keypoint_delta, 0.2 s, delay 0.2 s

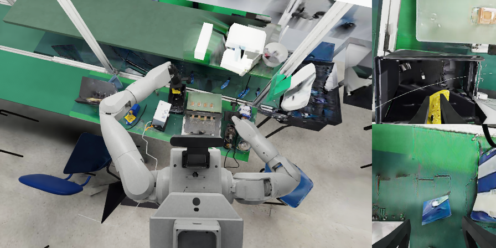R 315 1360 490, 0 91 41, 100 3 -8, 58. L -55 1244 648, 24 96 -14, -6 -13 -99, 12. Camera 1436, -1 95 30, 100 1 0

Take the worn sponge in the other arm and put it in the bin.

R501499500498498504507497502 L500566506494501503495500494
